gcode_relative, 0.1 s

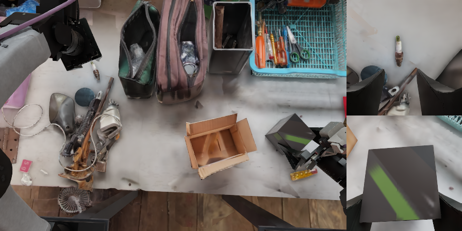R 267 -280 55, 70 60 -39, 65 -76 -1, 69. L 459 281 84, 35 16 -92, 42 -91 1, 47. Camera 190 20 692, 19 3 -98, 4 -100 -2

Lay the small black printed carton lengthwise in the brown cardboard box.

T1 G91 G1 X0.8 Y-0.5 Z0.8 A-0.1 B-0.1 C-0.1 S28.2
T2 G91 G1 X0.0 Y0.0 Z0.0 A0.0 B0.0 C0.0 S46.1
